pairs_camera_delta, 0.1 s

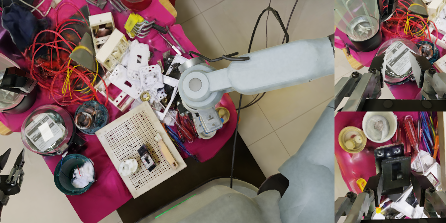R 73 -7 961, 0 14 99, -93 37 -5, 40. L -380 102 811, 3 -67 75, 100 3 -1, 33. Camera 1060, 0 -14 -99

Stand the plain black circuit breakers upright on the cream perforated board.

R: position x=-10 y=-1 z=-12 rotation rx=+0.3 ry=+1.3 rz=+7.1 grip=-40 | L: position x=+0 y=+0 z=+0 rotation rx=+0.0 ry=+0.0 rz=+0.1 grip=+1
